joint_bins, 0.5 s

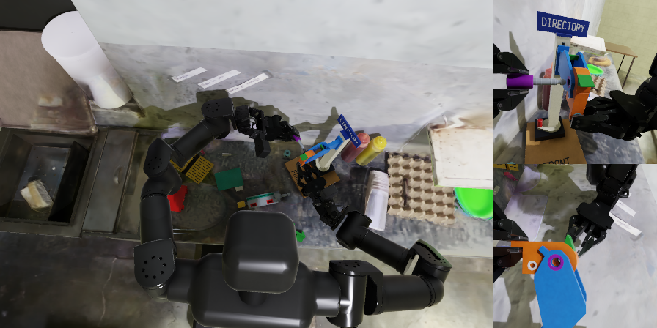R joints -18 -71 70 -120 -44 -29 -26, 427 -159 257, 86 51 -1, 51 -86 0, 8. L joints -70 20 -77 -61 -5 -41 -36, 517 -122 322, 3 -89 -46, -26 44 -86, 19. Camera 37 29 1284, 34 2 -94, 8 -100 1

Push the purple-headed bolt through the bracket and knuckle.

128 128 128 128 128 128 128 0 130 128 128 121 126 135 129 0
